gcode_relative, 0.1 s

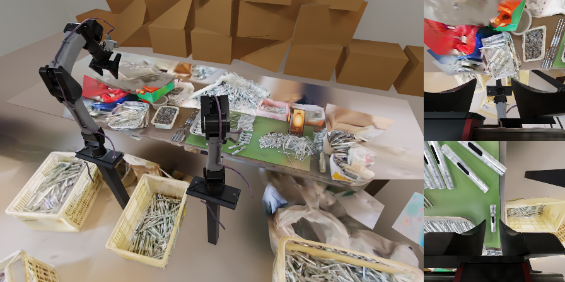R 243 -228 30, 11 -27 -96, -99 1 -11, 32. L 277 358 296, 46 2 -89, 1 -100 -1, 87. Camera -500 -481 839, 66 25 -71, 35 -94 0

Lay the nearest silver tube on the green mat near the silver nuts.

T1 G91 G1 X0.0 Y0.0 Z-0.4
